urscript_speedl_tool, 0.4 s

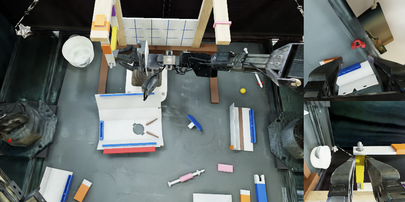R -119 625 384, -100 2 5, -2 -100 -3, 17. L -228 772 -92, -3 100 -1, -58 -2 -82, 59. Camera 836, 0 93 36, 100 0 0

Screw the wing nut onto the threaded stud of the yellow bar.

speedl(in_tool([0.000, 0.000, 0.000, 0.00, 0.00, 0.00]), a=5) # right
rq_move(236) # right
speedl(in_tool([0.008, 0.009, 0.009, 0.02, 0.00, 0.03]), a=5) # left
rq_move(0) # left
